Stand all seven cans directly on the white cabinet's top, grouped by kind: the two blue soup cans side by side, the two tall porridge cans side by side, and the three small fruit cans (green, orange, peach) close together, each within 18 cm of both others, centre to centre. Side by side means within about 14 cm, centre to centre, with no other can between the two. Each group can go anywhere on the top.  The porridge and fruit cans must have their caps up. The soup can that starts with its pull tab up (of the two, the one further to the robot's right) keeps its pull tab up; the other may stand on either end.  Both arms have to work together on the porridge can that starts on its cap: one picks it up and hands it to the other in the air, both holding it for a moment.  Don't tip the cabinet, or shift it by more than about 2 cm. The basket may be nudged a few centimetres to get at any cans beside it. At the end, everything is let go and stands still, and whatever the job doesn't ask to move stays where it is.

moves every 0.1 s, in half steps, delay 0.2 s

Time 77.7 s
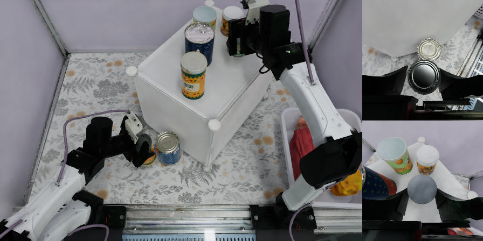C560 R540652411471540587595500531068 L467705348573549549555500417077

R503498502
R503498502
R503498502
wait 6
R500508500497500501490 L493500488491498504490
R501516498496500500490 L487496480484494506490
R502528497492500497490 L473474471472482506490
R502540494488500497490 L461446468469470504490
R502538494488500497520 L460402477470450491490
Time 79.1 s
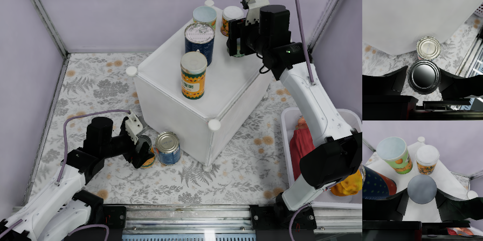C560 R540653411471540587595500531068 L466705346572552547556497417077

R500538493489500498520 L461378482470436481490
R501538491488500497519 L470372491466426464490
R502538489488500497500 L482372495463422450490
R508532477488500497500 L496384500463426439490
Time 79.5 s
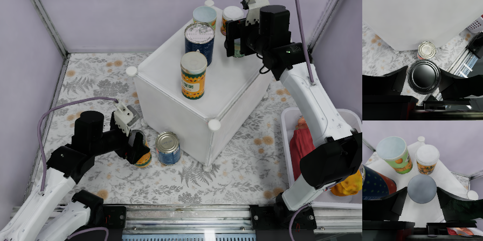C560 R540653410471540587595500531085 L463689344566551555570486430077

R512532463485500498500 L504390500465428432490
R524526437482506498500 L512388510472434425490
R530520415478510500500 L517380518476436418490
R538512389474524507500 L522370526482440413490
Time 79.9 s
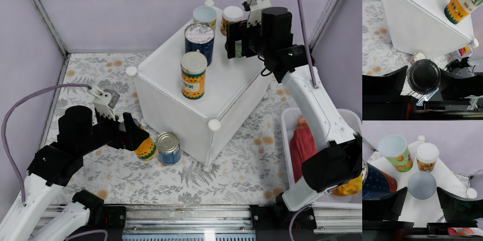C560 R541652407471540587595501531086 L464671343560543568579457457077

R542510370468538513500 L526358533489440405490
R539502357469554523500 L533344538496444398490
R526500348468560532500 L534338540499446393490
R517492350474564540500 L536338540500450388490
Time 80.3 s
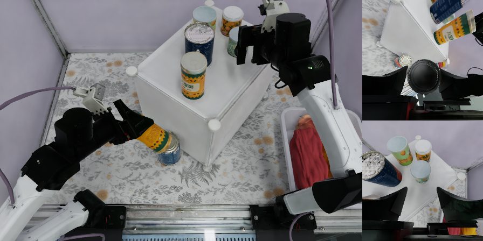C560 R546644392477539589597507522086 L469659343557532576567428481077

R516478356481564549500 L537336538501452387490
R511466367490560560500 L543350532501458394490
R508462375498554567500 L546362525500464400490
R504466386500542574500 L545382519501468413490
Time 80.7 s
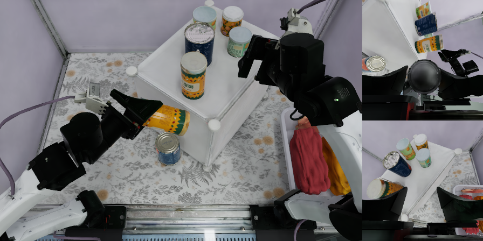C560 R544634367486538592595531501086 L478645344554514583535407493077

R499470397504532576500 L544398514500472422490
R489482413503520578500 L536406506502476433490
R480492423502510575500 L533418504502480442490
R459512438496502569500 L525432502500484455490
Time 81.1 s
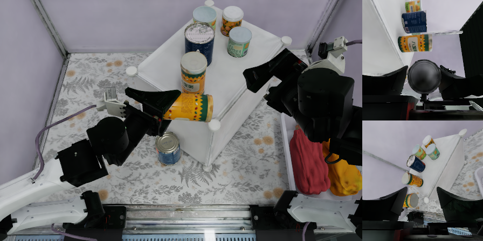C560 R540622345480526595573568497086 L492639345550503586509400498077

R436518448496498566500 L519442500501488465490
R418522462492500557500 L501442503502488471490
R406530469490504548500 L490442505504488472490
R416528482491512537500 L481442507503488473490
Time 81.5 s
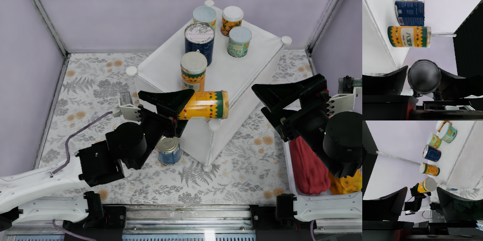C560 R535619331462514592539592502086 L500637344548499587499400499077

R423534491493514526500 L481444507503490476490
R433536500496516514500 L483450504502492478490
R441540503499514502500 L485452505501492479490
R457534504500512496500 L486456503503492481490
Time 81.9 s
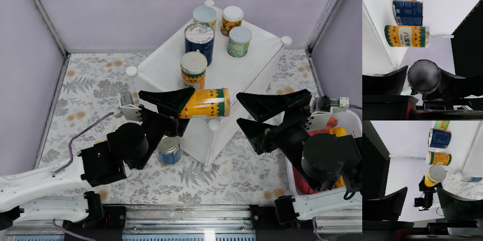C560 R525620326458509591515599497086 L500636344547497588496400499077

R467532503502508489500 L489468502501494487490
R473534502502506485500 L494488501502498494490
R476538501503506481500 L500504500
R476540501502506478500 L503510499
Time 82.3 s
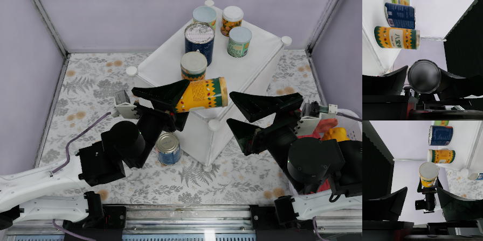C560 R522619327461507592506600495086 L498629344543491590487401497077

R476540501503506476500 L503512499
R478540500503504476500 L503512499
R486532500503502481500 L503512499
R500520500502502489500 L503512499
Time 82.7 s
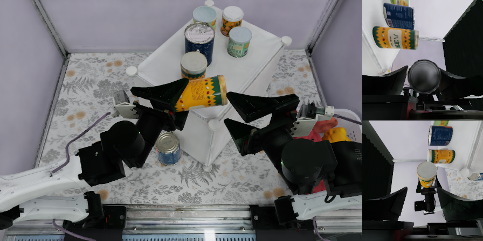C560 R520621327463508592508600495086 L498629345542491590486401497077

R504506500 L503512499
R507498500 L503512499
R506496502 L504512498
R504494500 L504512498
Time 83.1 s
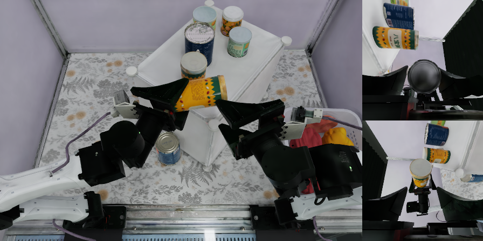C560 R517625327464510593517598496086 L498629345542491590486401497077

R503494499 L503510499
R502496501 L502510501
L502508501
L500506500
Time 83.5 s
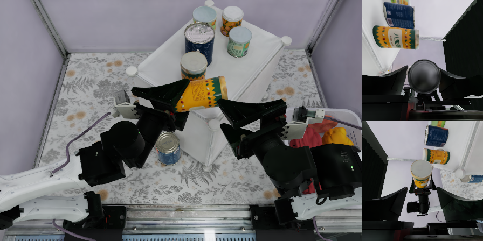C560 R518625327465510593517599496086 L498629344543491590486401497077

L500504500
hold
hold
hold
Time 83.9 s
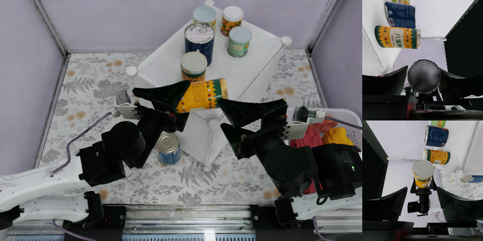C560 R518625327465510593516599496086 L498630344544492590488401497077

hold
hold
hold
hold
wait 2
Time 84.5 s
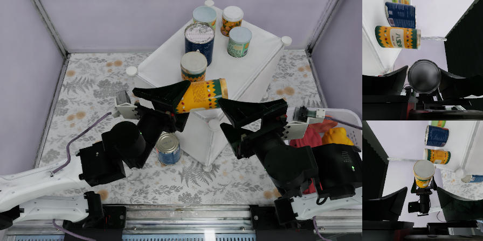C560 R518625327464510593515599496086 L498630344544492590488401497077

hold
R483498504500490500500
R469496508500484504500
R463504529501484503500
R463510540501486503500
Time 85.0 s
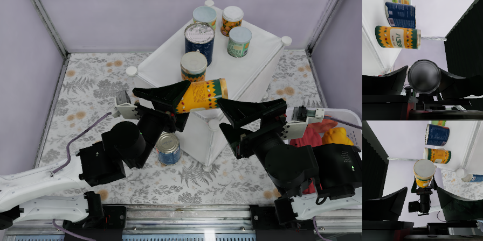C560 R517625327463510593515599496086 L498630344544492590488401497077

R463510550502490501500
R462508552502490501500
R465502551502492504500
R466504554502494501500
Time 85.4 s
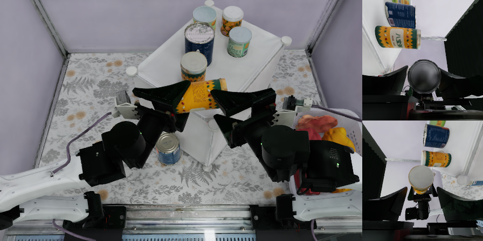C560 R515628335463511592516599495086 L498630344544492590488401497077

R469504544
R472504537502496501500
R478502524
R485496516501496503500
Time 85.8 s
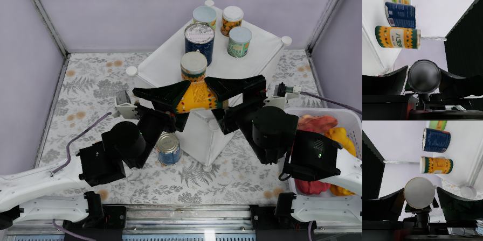C560 R512630345465512593517598494086 L498630344544492590488401497077

R491496511501498503460
R493496507501498503460
R496496500502498501460 L498496499
R497498493500498500460 L498494499
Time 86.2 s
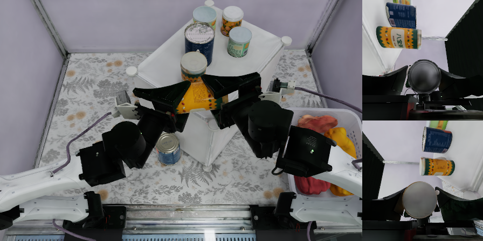C560 R511630348464511593516598494075 L498631344544493590489401497077

R497498493500498500460 L497494501
R498498496500498500460 L497494501
R499498497 L497494501
R498498496 L500494500
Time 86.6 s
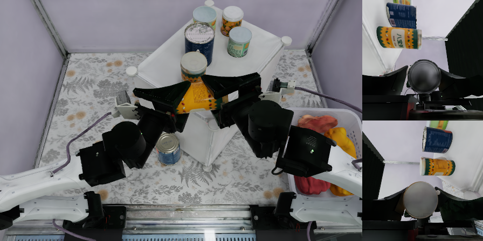C560 R511630348464511593516599494074 L498631344544493590489401497077

R498498496 L498494499
R498498496 L498494499
R499498497 L500494500
R499498497 L497494501
R499498497 L497494501
R499498497 L500494500
L498494499
R499498497 L498494499
L498494499
L497494501
L499494502
L499496502
L500496500
R503480499504502509490 L509530496498502515514
R508460503505504518490 L518566495496504536510
R509450501508504521490 L514584497496500543510
R511440502509504527490 L513606501494498553500
R512436503508504529490 L503606492495494556500
